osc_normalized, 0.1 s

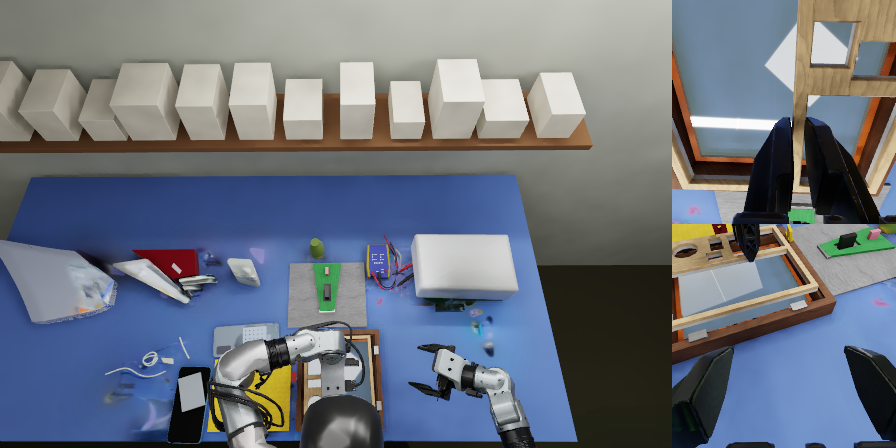R 224 -155 90, 25 82 -51, 95 -31 -2, 74. L 229 37 45, -5 0 -100, -7 100 0, 8. Camera 49 15 1095, 46 2 -89, 4 -100 -1

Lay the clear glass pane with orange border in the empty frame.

[0.000, 0.003, 0.000, 0.000, 0.000, 0.000, -0.84, 0.000, 0.000, 0.000, 0.000, 0.000, 0.000, 1.00]
